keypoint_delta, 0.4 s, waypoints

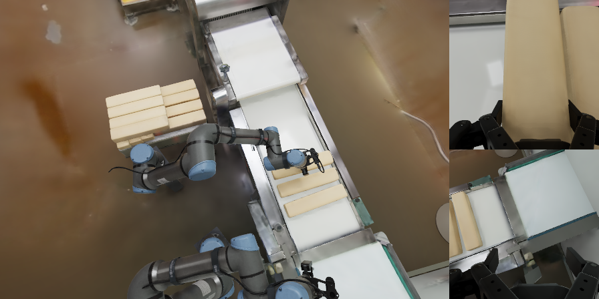R 308 989 -182, 47 88 -4, -4 -2 -100, 88. L 452 1410 355, 41 91 12, 27 0 -96, 79. Camera 1493, 0 95 30, 100 0 0

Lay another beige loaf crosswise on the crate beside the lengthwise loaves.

L481416515498499492506500495
